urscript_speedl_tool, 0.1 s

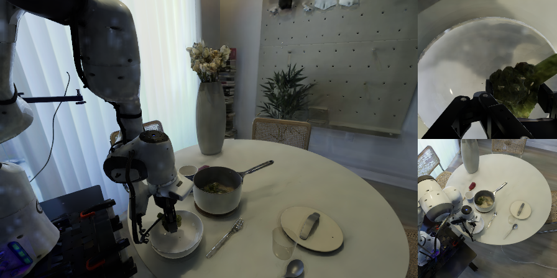R -134 527 520, 3 99 13, -32 -12 94, 50. Camera 590, -1 39 92, 100 2 0

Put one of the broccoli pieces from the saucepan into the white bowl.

speedl(in_tool([0.002, 0.000, 0.012, 0.00, 0.00, 0.00]), a=5)
rq_move(227)
